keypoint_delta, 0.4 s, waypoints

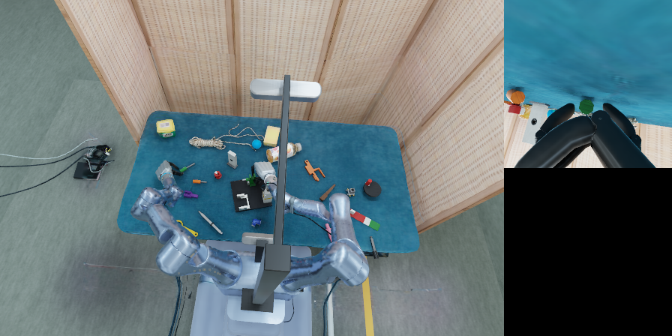R 30 1234 606, -69 71 -13, -19 0 98, 15, tips -28 100 106, -50 113 131, -52 87 95, -55 85 65, -70 83 53. L -339 1282 667, 68 57 47, -66 17 73, 32, tips 22 99 117, 45 121 139, 38 76 82, 48 74 63, 62 70 51. Camera 1297, 2 88 47, 100 -2 0

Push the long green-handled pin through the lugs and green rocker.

R500500500497500514502500486t500500500 L506505503504498497498500504t500500499i500499500l500500500
